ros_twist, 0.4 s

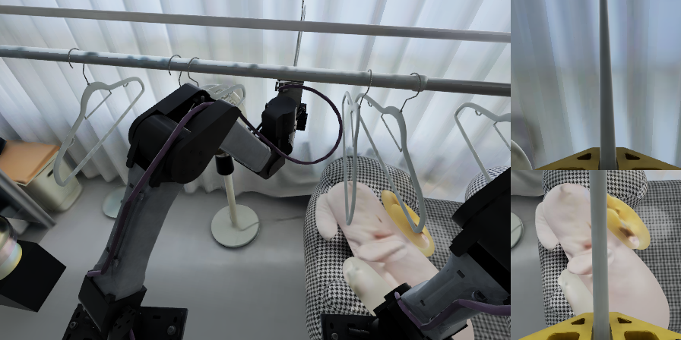R 224 -484 184, 63 -8 -77, -13 -99 -1, 5. L 518 -75 156, 99 -16 5, -16 -99 -3, 5. Camera -113 -17 568, 67 4 -74, 4 -100 -1

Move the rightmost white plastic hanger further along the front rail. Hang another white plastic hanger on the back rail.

right_twist: {linear: {x: 0.000, y: 0.000, z: 0.000}, angular: {x: 0.00, y: 0.00, z: 0.00}}
right_gripper: {position: 0.000}
left_twist: {linear: {x: -0.002, y: -0.001, z: 0.010}, angular: {x: 0.00, y: -0.01, z: 0.00}}
left_gripper: {position: 0.000}
